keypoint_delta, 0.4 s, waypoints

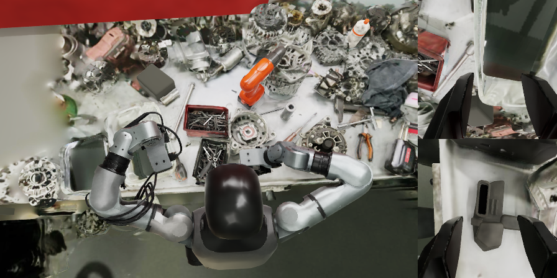R 132 893 191, -43 90 -2, -5 0 100, 48. L -158 801 241, -5 99 16, -94 0 -33, 44. Camera 958, 0 95 30, 100 0 0

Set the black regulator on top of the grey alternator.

R483552502493498496496500505 L500500500496500499504500502
